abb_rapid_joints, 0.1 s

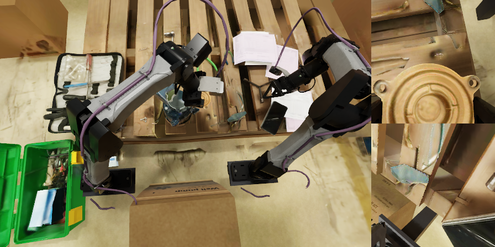R joints -26 121 97 -90 -21 -53, 306 -394 115, -18 48 -86, 32 -79 -51, 88. L joints -46 123 117 -67 22 49, 284 -84 176, -10 -45 -89, -99 16 3, 69. Camera 48 11 722, 24 -5 -97, -6 -100 4
T_ROB_R: MoveAbsJ [-26.1,121.2,97.4,-89.8,-20.7,-52.5], vmax, fine, tool0;
T_ROB_R: g_MoveTo 88.3;
T_ROB_L: MoveAbsJ [-46.3,123.5,116.7,-66.8,22.4,49.1], vmax, fine, tool0;
T_ROB_L: g_MoveTo 69.3;

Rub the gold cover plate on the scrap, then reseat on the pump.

T_ROB_R: MoveAbsJ [-26.1,120.7,98.2,-94.6,-21.1,-53.4], vmax, fine, tool0;
T_ROB_R: g_MoveTo 89.4;
T_ROB_L: MoveAbsJ [-43.0,121.4,124.3,-78.3,32.4,64.9], vmax, fine, tool0;
T_ROB_L: g_MoveTo 55.3;
